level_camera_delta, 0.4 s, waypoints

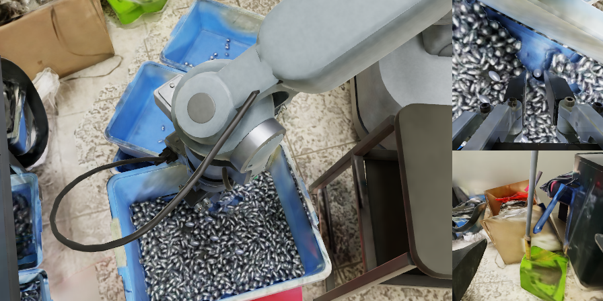R 19 598 1147, -94 28 -22, -22 2 97, 101. L -14 672 256, -6 100 6, 75 1 66, 17. Camera 1121, 2 89 46, 100 -2 0

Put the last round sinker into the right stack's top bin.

L501504501500500500501
